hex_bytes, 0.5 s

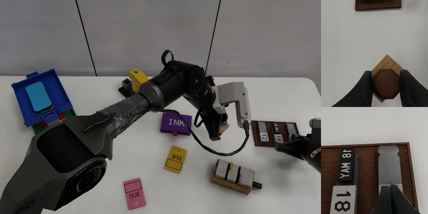R 394 661 374, 5 64 76, 100 0 -6, 0. L 160 559 380, 50 85 15, 0 17 -98, 24. Camera 688, 0 80 59, 100 0 0

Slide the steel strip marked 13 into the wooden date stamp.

8027F58028008017F9B0F800800800800800800FFF
